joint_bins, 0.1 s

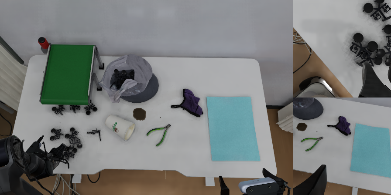R joints 2 -1 -25 4 70 -9, 90 -286 355, 75 9 -66, 16 -99 5, 125. L joints 19 106 -7 -1 -27 -36, 187 367 112, 32 13 -94, 77 -61 18, 27. Camera 43 -4 1116, 37 0 -93, 0 -100 -1

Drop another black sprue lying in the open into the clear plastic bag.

128 128 128 128 128 128 255 128 128 128 128 128 128 57
